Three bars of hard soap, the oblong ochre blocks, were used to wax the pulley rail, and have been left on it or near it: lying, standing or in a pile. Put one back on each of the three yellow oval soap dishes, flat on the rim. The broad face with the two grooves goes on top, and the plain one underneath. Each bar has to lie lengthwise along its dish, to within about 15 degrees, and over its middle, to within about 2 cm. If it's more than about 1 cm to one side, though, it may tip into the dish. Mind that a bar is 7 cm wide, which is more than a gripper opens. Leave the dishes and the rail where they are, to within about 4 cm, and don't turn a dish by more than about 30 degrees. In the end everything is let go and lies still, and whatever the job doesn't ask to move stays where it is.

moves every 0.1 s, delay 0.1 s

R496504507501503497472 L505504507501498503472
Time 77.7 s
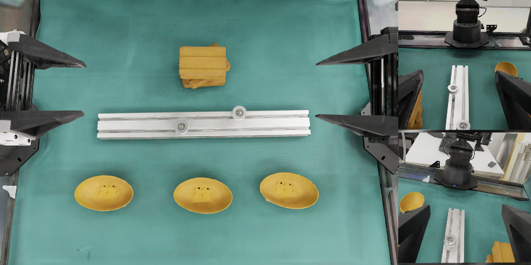C579 R540591279400502501501478598067 L457594284600504502502499400066

R491507515502505495471 L510507514502495506472
R487512523505508490484 L515512523505493510484
R484513527507509488500 L518512526507492513500
R484513526509508486500 L518512526509493515500
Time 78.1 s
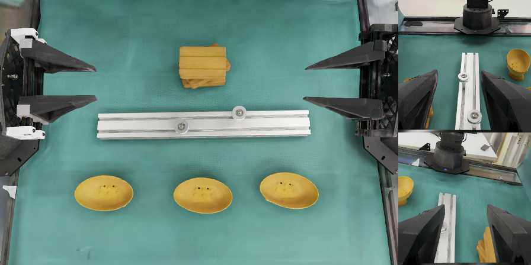C579 R537597285401513508505475597039 L460599288599514507507504400039

R484513525509506485500 L518512525509495516500
R485512524508506484500 L517512524508496516500
R485512524507505484500 L517513523507497517500
R485513523503505484500 L517513523505497517500
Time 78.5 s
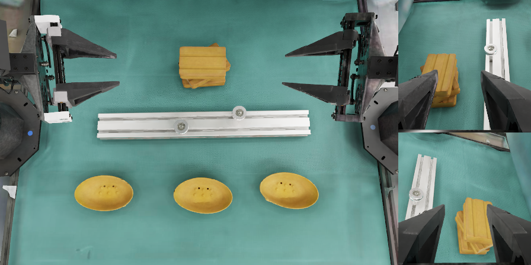C579 R532605293407533517505465593039 L466607297593534515510516402039

R485513524500506484500 L517514523502497517500
R486513523496506484500 L516514523498497516500
R487513523493507485500 L516512523495497515500
R487512522489507487500 L516512521493497513500
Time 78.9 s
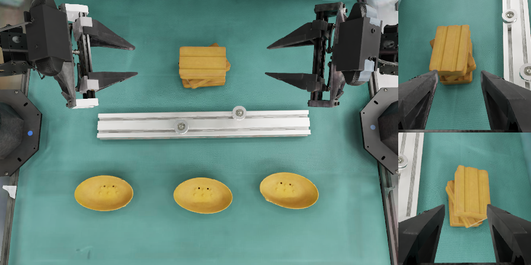C579 R528614301419554522503466594039 L470615304582554519508522403039

R486511520488507489500 L516512520492498512500
R486512520486506490500 L516513519491499511500
R486513519486505490500 L516513520490499511500
R485516521486503489500 L516516521490501512500
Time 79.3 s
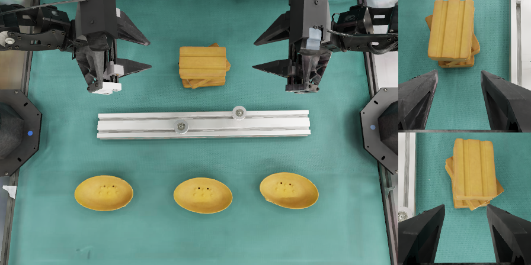C579 R524622308431570518505481598039 L475623310569571514506514401039

R485516520488501489500 L516517520491503511500
R489509515491500493500 L512510515494502507500
R491506511495499496500 L510508511496502504500
R492505509497498497500 L509506509498502503500
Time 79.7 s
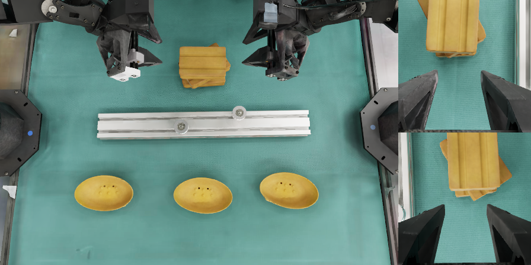C579 R521631314443582507506495600039 L479632316558581505501505400039

R492504508498498497500 L509506509498502503500
R493502508499499498500 L508503508499501502500
R493499507500499499500 L507500507499501501500
R494497506500498500500 L506498506
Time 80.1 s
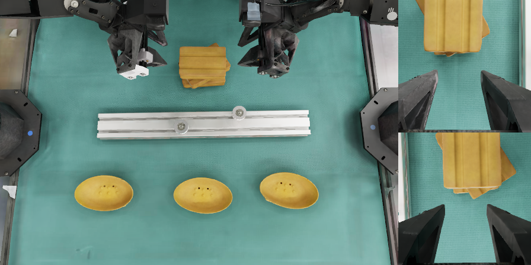C579 R520637316448586502504500600039 L480638318552585501499502400039

R495496505 L506496506500501499500
R495496506500499500500 L506496506500501500500
R495493505 L506495506
R496489503 L504490504
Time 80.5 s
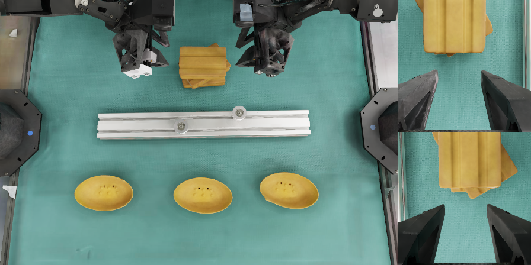C579 R519640317451587500502501600039 L481641319549587499497500400039

R498485502502499503500 L502486503501500497500
R497485502502500504500 L502485503501500496500
R497485502502500504500 L503485503501500496500
R497485503502500504500 L503485503501500496500
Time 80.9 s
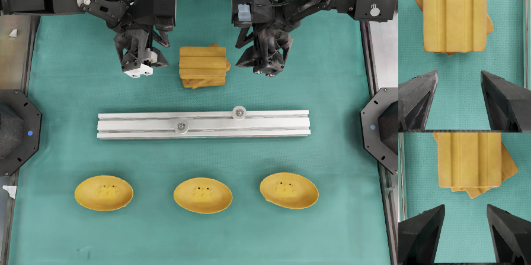C579 R519641317452587500502501600039 L481641319549587498497500400039

R497485502502500504500 L503486502501500496500
R498485502502500503500 L503486502502500496500
R498485502502500503500 L503486502502499497500
R498485502502500503500 L503486502501500497500
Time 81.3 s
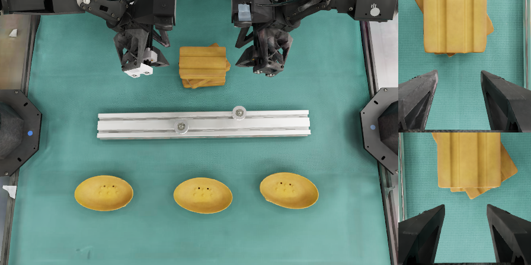C579 R519641317452587500502501600039 L481641319549587498497500400039

R497485502502500504500 L503486501501500497500
R497485502502500504500 L503486502501499496500
R497484502502500504500 L504485502501499496500
R497485501502499504500 L504485502501500496500
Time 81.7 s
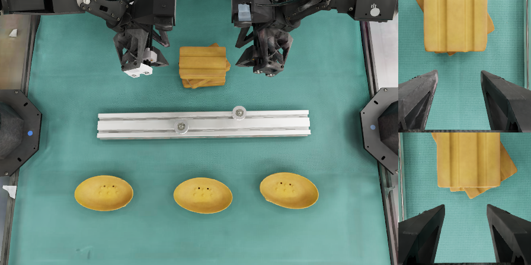C579 R519641317452588500502501600039 L481641319549587498497500400039

R497485502502499504500 L503486501501500496500
R497485502502500504500 L503486502501500496500
R497485502502500503500 L503486502501499496500
R497485503502500503500 L503486502502499497500
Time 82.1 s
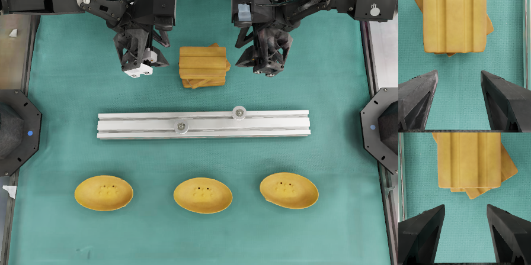C579 R519641317451587500502501600039 L481641319549587498496500400039

R498485502502500503500 L503485502502499497500
R497485502502500504500 L503486501501500496500
R497485501502500504500 L503485502501500496500
R497484502502500504500 L504485501501500496500
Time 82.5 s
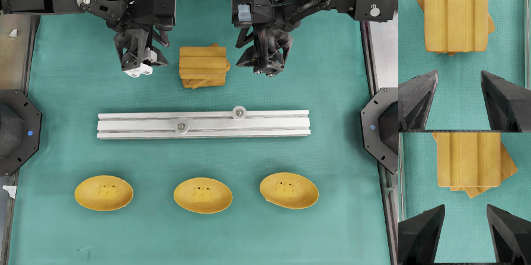C579 R519641317452588500502501600039 L481641319549587498497500400039

R497485502502500504500 L503486501501499496500
R497485502502500504500 L503486502501499497500
R497485502502500504500 L503485502501500497500
R497485502502500504500 L503486501501500496500
R497485501502500504500 L504485502501499496500
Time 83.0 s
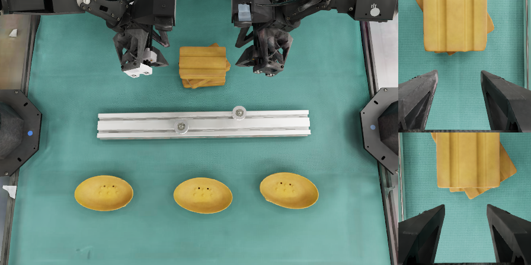C579 R519641317451587500502501600039 L481641319548587498496500400039

R498485501502500503500 L504485502501499496500
R498485501502499503500 L503486502501499496500
R498485502502500503500 L503486502502500496500
R497485501501500504500 L503486502501500496500
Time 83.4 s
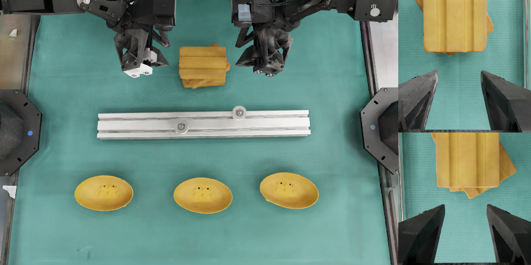C579 R519641317452588500502501600039 L481641319549587498497500400039

R496484501502500504500 L503485502501499496500
R497485501502500504500 L502486502501499497500
R497485502502499504500 L502486502501499497500
R497485502502500504500 L503486502501499497500
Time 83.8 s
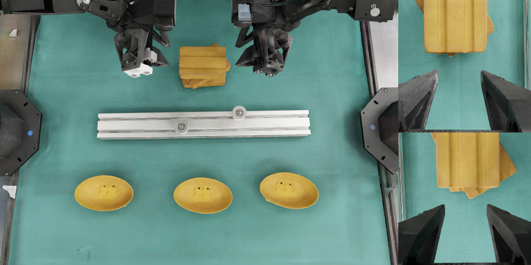C579 R519641317451587500502501600039 L481641319549587498496500400039

R497485501502499503500 L503486501501499496500
R498485502502500503500 L503485502501499496500
R497495502502500503500 L504496502501500497500
R496505502501500504500 L504507502
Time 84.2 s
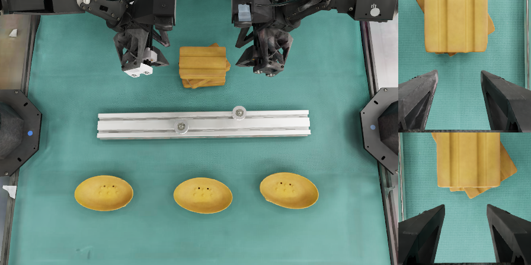C579 R519641317451587500502501600039 L481641319549587498497500400039

R495514502501500504500 L506517503500499497500
R495519502502500504500 L505523503500499497500
R497517502501500503500 L503520503500499497500
R499514502 L501517502
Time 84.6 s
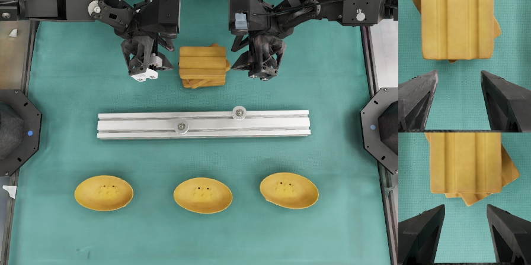C579 R517648318449586501502500600039 L483649320551586498496501400039

R496506501 L503508502
R494499502 L506501502
R490493500502500502500 L511494501501500497500
R485488500502499503500 L515490500501500497500
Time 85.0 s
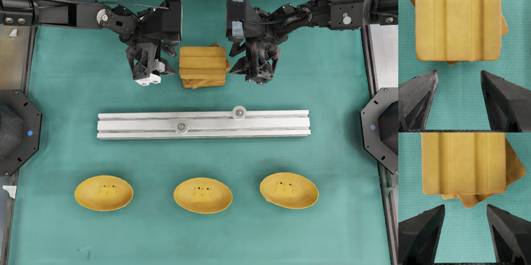C579 R517653318450586501503501600039 L483655320550586498497500400039

R481481500503498505500 L518483500502501495500
R481477498503498507500 L519478497502501494500
R482473498503498508500 L519474496503501493500
R481471498504498508500 L520471496503501492500
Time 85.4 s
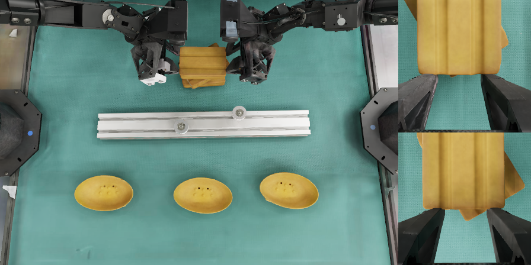C579 R514652318448586501502500600039 L486654320551586499496501400039

R482471497504498508500 L519472496503502492500
R482471497504498508500 L519472496503502492500
R482471497503498508500 L519472496503501492500
R482472497503498508500 L519472496503501492500
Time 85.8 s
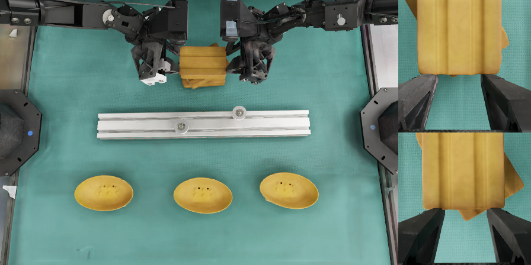C579 R514652319448586502502500600039 L486654320551586499497501400039

R482472497503498508500 L519472496503502492500
R482472497503498508500 L519472496503502492500
R482472497503498508500 L519472495502501492500
R482472497503498508500 L519472496502501492500
R481467497504498508500 L520468495502502491500
R480463496504498509500 L521464495502502490500
R480459497504498509500 L520461495503502491500
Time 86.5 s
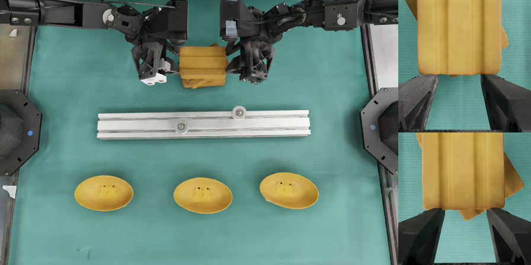C579 R514652319449586501503500600039 L486654320551586499497500400039

R480456496504498509500 L520457495503502491500
R480450491504499510500 L519452488503503491500
R481447485504499510500 L520448482503503490500
R484450471503499510500 L517451469502503491500
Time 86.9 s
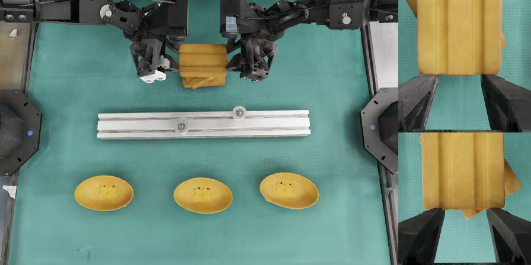C579 R514648318449586502503500600039 L486650320551586498496501400039

R487455461503500509500 L514456457502504492500
R486462465502500509500 L513463461501504492500
R486466461502499509500 L514467457501504492500
R486466460502500510500 L513467456501503491500
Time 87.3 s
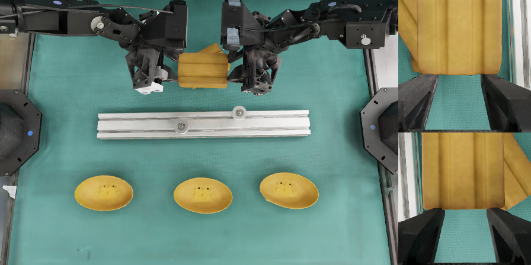C579 R514643308449586503506500600039 L486645311551586498494501400039

R487468467503500510500 L514468462501503491500
R486469466502500510500 L514470462501503491500
R486470464502500511500 L514470460501502490500
R486471469502500511500 L513471464501502490500
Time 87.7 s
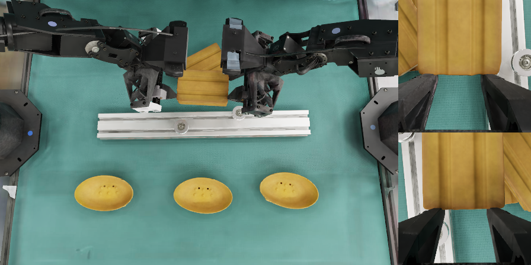C579 R514641297450586504508500600039 L486643300550586497492501400039

R487472467501500510500 L513473463500502490500
R486472466501501510500 L513472462500502490500
R487473470501500510500 L513473466500502490500
R486472468500499510500 L514472463500502490500
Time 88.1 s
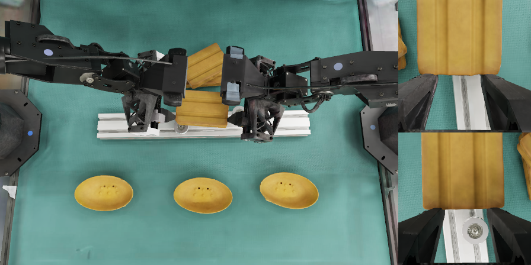C579 R513641285450586505510500599039 L485643289550586495490501401039

R486472466500500510500 L514471463500502489500
R486473471500500510500 L514472468500502489500
R484473469500500510500 L515471465499502489500
R483474467500501509500 L516471465499502489500
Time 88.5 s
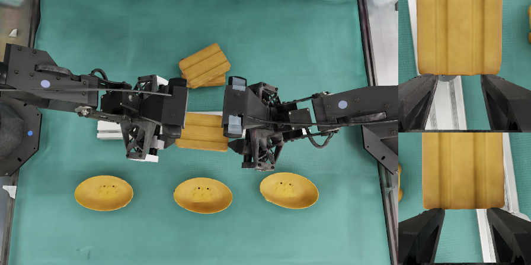C579 R513641273449586506512500599039 L485643277550586495488501401039

R483474472500501508500 L516471469498502490500
R483476470500500508500 L517473466498502490500
R484478469500501508500 L519474463498502490500
R485478473500501508500 L520474468498502490500
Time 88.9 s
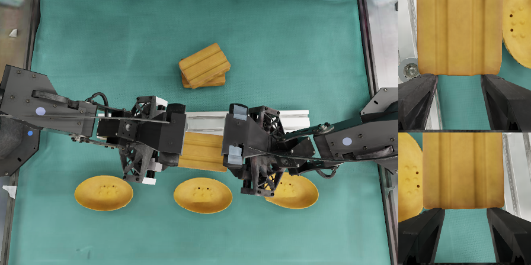C579 R512640262449586507514500599039 L485643267550586493486501401039

R485480474499501507500 L520476468498502490500
R484482477500501507500 L519478470498501491500
R484482477500501507500 L519478469498502491500
R484481486500501507500 L519476478497501490500
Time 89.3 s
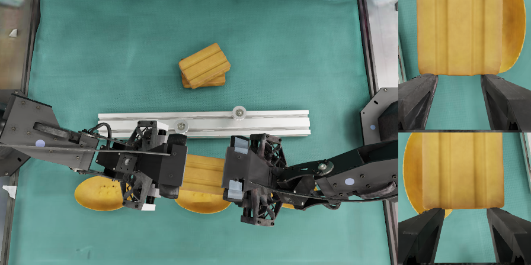C579 R512642251449586508516500599039 L485644256550586493484501401039

R483483493500501507500 L518479485497501490500
R483485495499501508500 L518482487497501491500
R483485496499501508500 L518483487497500491500
R482483497499500508500 L518482488497500491500
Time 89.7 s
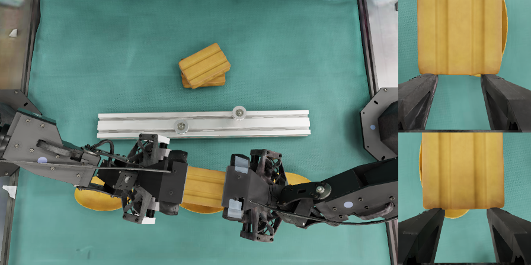C579 R513644246449586509517500599039 L485646251550586492483501402039

R482482498499500508500 L517482489497500491500
R482482498499500507500 L517481490497500491500
R482482498499501507500 L517481490497501491500
R482482499499501508500 L517482491497501492500
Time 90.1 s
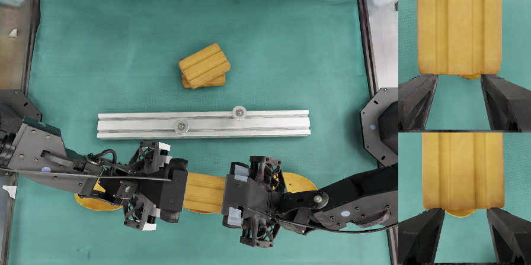C579 R513647243450586509517500599039 L485648249551586492483501402039

R481480501499501508500 L517480493498500492500
R481478503499500508500 L517478494497500492500
R482477504498500508500 L517477495497500491500
R482476505498500508500 L517476496497500491500
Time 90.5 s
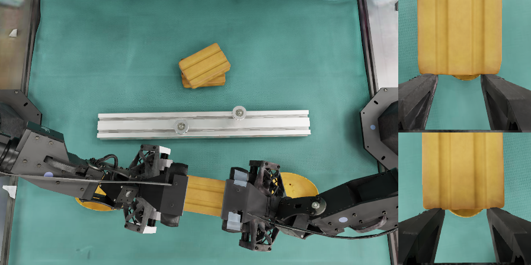C579 R512648242449586509517499599039 L485649248550586492482501402039

R482476505499500508500 L517475496497500491500
R482476506499501507500 L517476497498500492500
R482476506499501507500 L517476498497500492500
R482476506499501507500 L517476498497500492500
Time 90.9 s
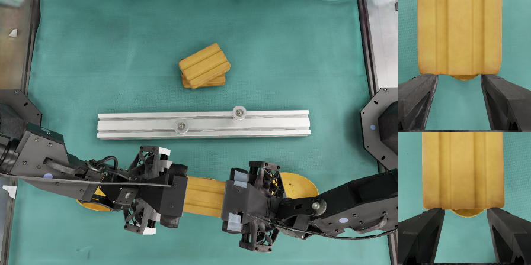C579 R512648241449586509517500599039 L485650247551586492483501402039

R482475506499501508500 L517476498497500491500
R482476506499501508500 L518475498497500491500
R482476506499501507500 L517476498498500492500
R482476507499501507500 L517476498498500492500
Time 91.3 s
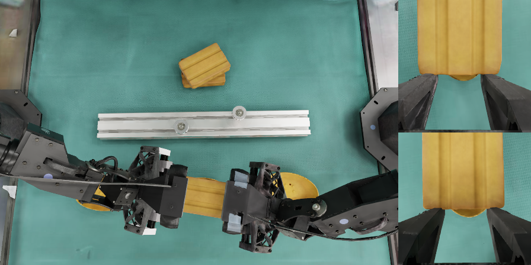C579 R512648241449586509517500598039 L485650247551586491482501402039

R482477507499500507500 L517476499497500492500
R483483512499501506500 L515481501498499492500
R484489517500502505500 L513488503498499493500
R484491516500502505500 L512490504498499493500
